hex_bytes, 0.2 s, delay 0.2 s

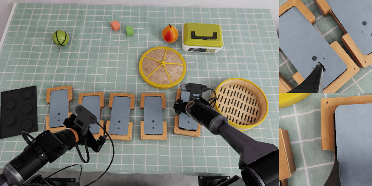R 211 823 301, 8 92 39, 99 -2 -15, 73. L -156 740 188, 30 86 41, 80 0 -60, 95. Camera 872, 1 91 40, 100 -1 0

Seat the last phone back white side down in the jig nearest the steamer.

7FE8057FA8008008006208118028037FD8128010B9
